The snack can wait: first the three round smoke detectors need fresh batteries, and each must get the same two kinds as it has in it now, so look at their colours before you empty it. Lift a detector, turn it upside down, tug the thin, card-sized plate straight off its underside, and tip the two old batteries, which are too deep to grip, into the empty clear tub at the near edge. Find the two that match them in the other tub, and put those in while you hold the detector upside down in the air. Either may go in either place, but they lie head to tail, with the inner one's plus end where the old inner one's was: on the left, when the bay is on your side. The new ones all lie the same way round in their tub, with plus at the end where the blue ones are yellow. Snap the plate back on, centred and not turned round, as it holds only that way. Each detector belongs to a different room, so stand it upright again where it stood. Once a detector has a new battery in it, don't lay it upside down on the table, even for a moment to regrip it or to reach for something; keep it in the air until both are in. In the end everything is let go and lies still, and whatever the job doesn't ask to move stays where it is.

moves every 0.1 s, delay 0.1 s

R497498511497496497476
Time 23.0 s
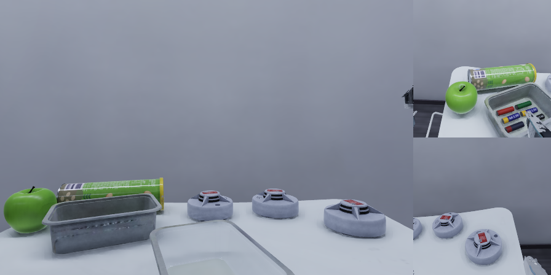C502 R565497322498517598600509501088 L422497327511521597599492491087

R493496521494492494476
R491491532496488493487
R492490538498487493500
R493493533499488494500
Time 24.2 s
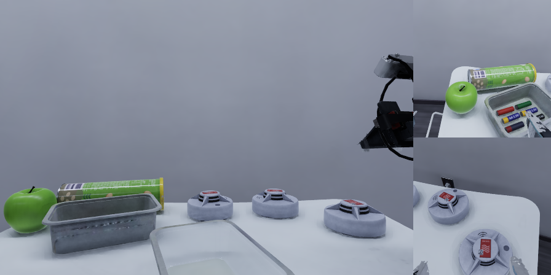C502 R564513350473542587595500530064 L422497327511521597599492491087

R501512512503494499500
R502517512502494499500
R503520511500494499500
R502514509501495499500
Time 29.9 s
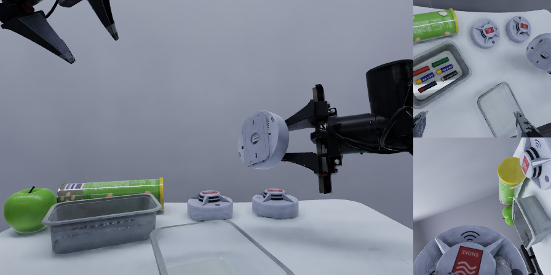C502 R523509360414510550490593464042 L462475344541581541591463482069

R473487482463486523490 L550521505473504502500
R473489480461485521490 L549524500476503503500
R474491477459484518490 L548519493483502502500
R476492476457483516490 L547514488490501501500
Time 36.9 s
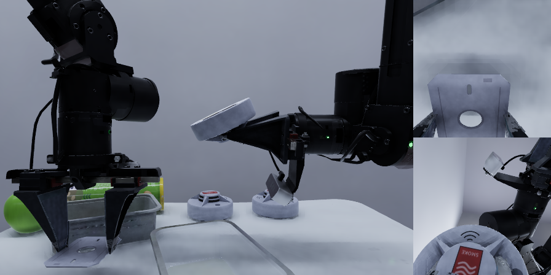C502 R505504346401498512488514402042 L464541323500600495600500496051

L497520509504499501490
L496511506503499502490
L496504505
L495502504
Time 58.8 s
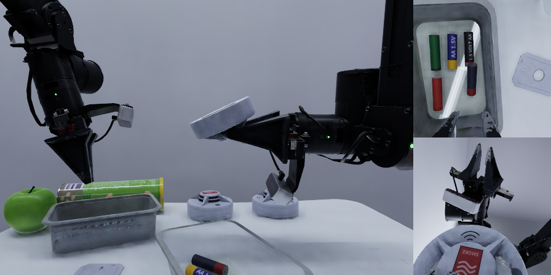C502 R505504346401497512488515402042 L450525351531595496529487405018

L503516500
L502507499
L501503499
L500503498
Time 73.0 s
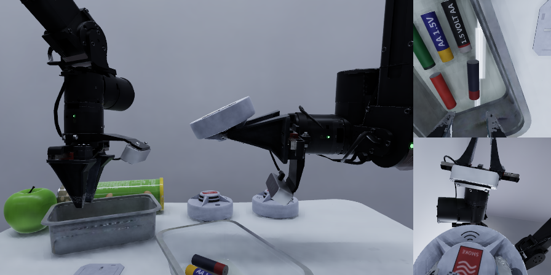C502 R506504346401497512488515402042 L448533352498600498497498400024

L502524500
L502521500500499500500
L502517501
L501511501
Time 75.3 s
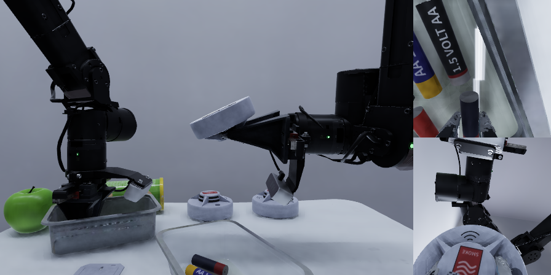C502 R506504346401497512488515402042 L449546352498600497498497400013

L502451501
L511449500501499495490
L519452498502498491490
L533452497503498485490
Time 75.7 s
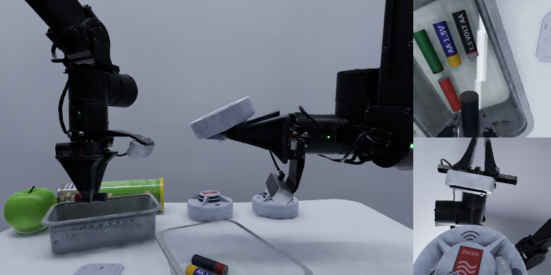C502 R506504346401497512488515402042 L451529353501600499499499400013

L542449497504498480490
L543448495504498478490
L540449493503499479490
L539446489502500479490
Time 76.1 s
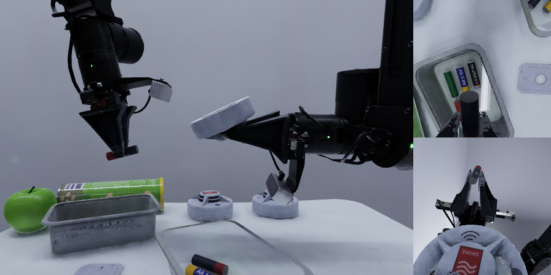C502 R506504346401497512488515402042 L466511352525597504501504400013

L539443486501501479490
L537447484501501480490
L534454483500501482490
L539473486500501488490
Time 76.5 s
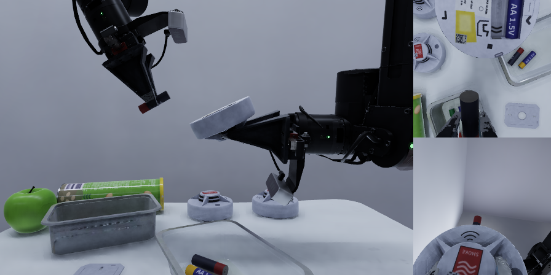C502 R506504346401497512488515402042 L478494348545589506502506400013

L546488489500501493490
L545500493501500496490
L539507497
L526509502
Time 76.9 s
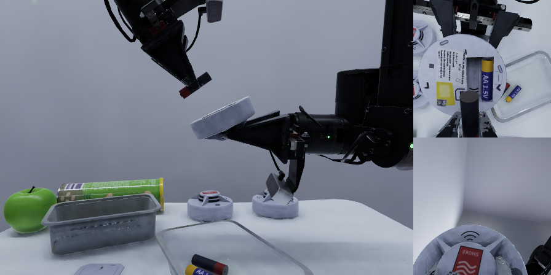C502 R506504346401497512488515402042 L496490342554584504500504400013

L516508504
L507504505
L502501505
L501498503
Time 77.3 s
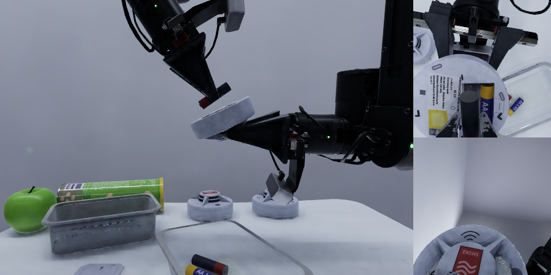C502 R506504346401497512488515402042 L501493342554584505501505400013

L501498503
L501498503
L501498503
L501499502
L501499501
hold
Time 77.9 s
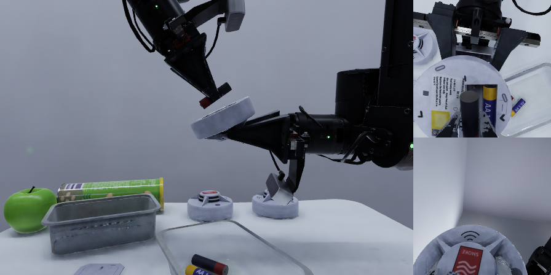C502 R506504346401497512488515402042 L501493342555583506502506400013

hold
hold
L501501500500500494490
L501502499500499487490
L503500499500500482490
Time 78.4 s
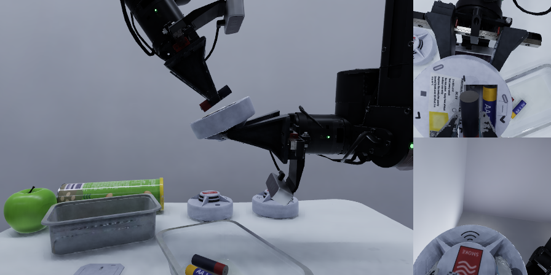C502 R506504346401497512488515402042 L501494342557582506502506400013

L506496500501500480490
L508498501501501486490
L508499501501501492490
L506499500501501496490
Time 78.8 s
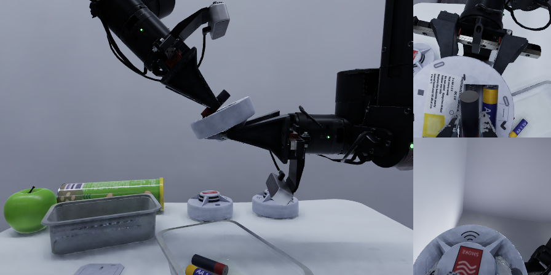C502 R506504346401497512488515402042 L502496342570571507505505400013

L502501499
L500501499
L498501499
L497501498
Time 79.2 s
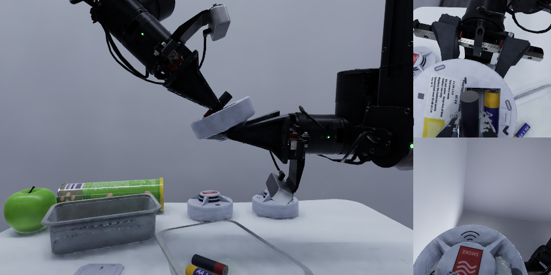C502 R506504346401497512488514402042 L503497343572569508505506400013

L497501498
L499500498
L499499498500501500514
L499499498499501500506
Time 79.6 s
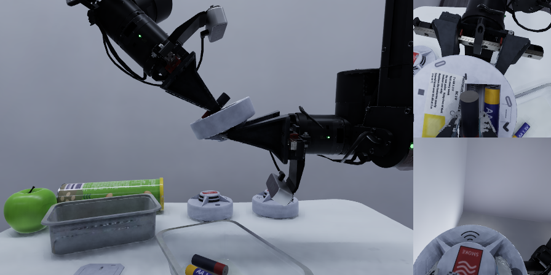C502 R506504346401497512488514402042 L502497343572569508505505400014

hold
hold
hold
hold
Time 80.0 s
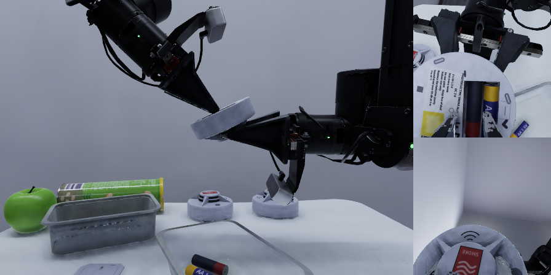C502 R506504346401497512488514402042 L501497343572569507505505400019

hold
hold
hold
hold
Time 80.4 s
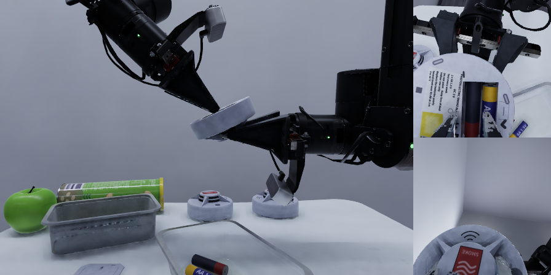C502 R506504346401497512488514402042 L502497342572569506505504400019

hold
L496493500
L492486499
L477482501501500500540
L465483502500500500540
L456493503497497502535
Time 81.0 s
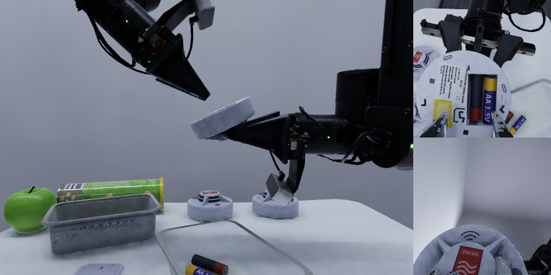C502 R506504346401497512488514402042 L498492342573568507505505400033

L455501501493496503517
L468520494483487508506
L481535486474478513500
L487543482470470517500
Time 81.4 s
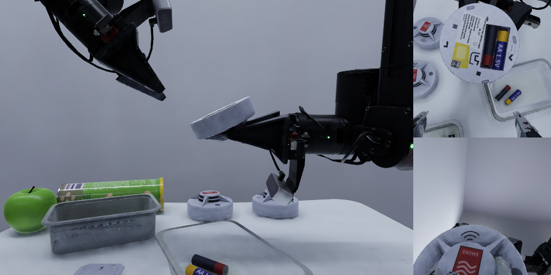C502 R506504346401497512488514402042 L482493343568573506517493402068

L486546483470465520500
L483546482472462522500
L480544481474460523500
L477541480478458524500
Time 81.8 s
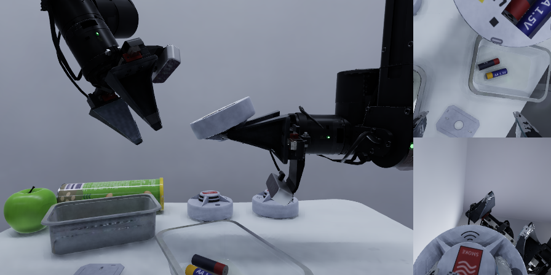C502 R506504346401497512488514402042 L478507336546589501558471424068

L475539479482457525500
L472535479487457526500
L469533480490457527500
L474536485495466522500
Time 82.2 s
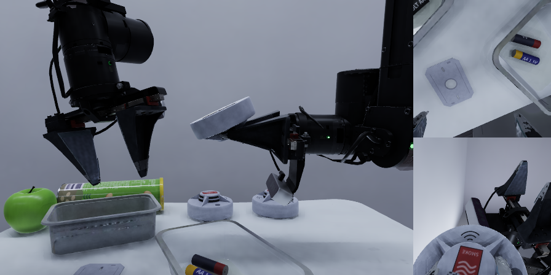C502 R506504346401497512488514402042 L471518329521598498591480463068

L479540490498475517500
L488536497500486510500
L493531501501494505500
L495518502502498503500
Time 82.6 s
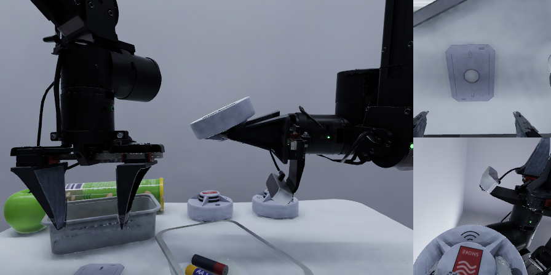C502 R506504346401497512488514402042 L465533324502600497600498496068

L495508501501499503500
L495504501501499503500
L494503500500499503500
L494503499500499503500
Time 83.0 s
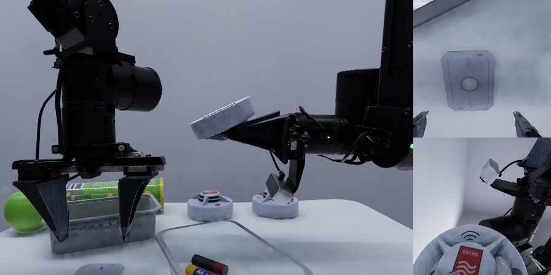C502 R506504346401497512488514402042 L465535324502600497600498496068

L494503499500499504500
L495503499500499503500
L496502499
L498501499
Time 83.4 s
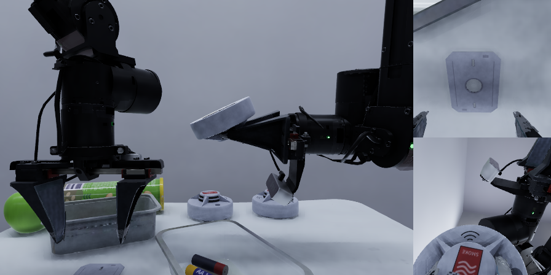C502 R506504346401497512488514402042 L464536324500600498600500497068

hold
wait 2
L500506500
L500512500
L501518501
